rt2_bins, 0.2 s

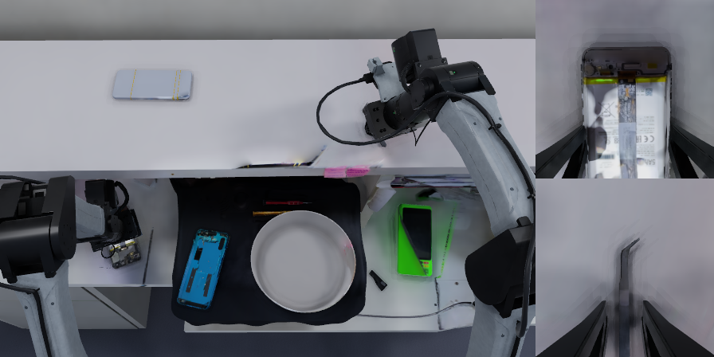R 487 -188 198, 38 15 -91, 34 -94 -2, 31. L 405 386 -140, 33 14 -93, 37 -93 0, 69. Camera 5 42 856, 49 -3 -87, -1 -100 3

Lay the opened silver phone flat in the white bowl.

0 115 123 143 128 129 128 171 123 124 149 128 128 127 182
